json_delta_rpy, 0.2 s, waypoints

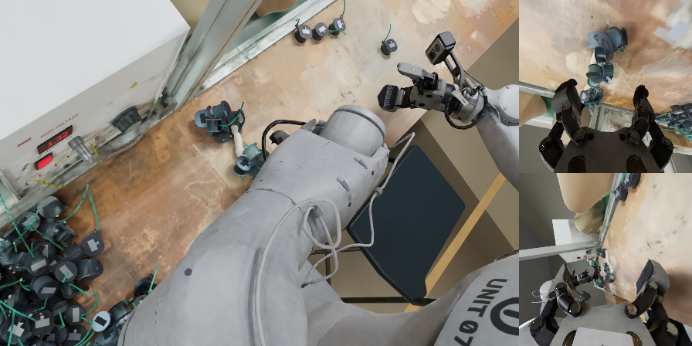R 256 -465 120, 80 46 -38, -30 -23 -93, 120. L 277 -139 89, 6 -8 -99, -31 95 -10, 92. Camera 358 199 764, -10 -43 -90, -61 -68 40

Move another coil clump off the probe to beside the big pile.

{"right": {"position": {"x": 0.4, "y": -0.2, "z": 0.5}, "rotation": {"roll": -0.1, "pitch": 0.1, "yaw": 0.2}}, "left": {"position": {"x": 2.1, "y": -12.6, "z": -2.0}, "rotation": {"roll": -0.2, "pitch": 0.0, "yaw": 0.5}}}
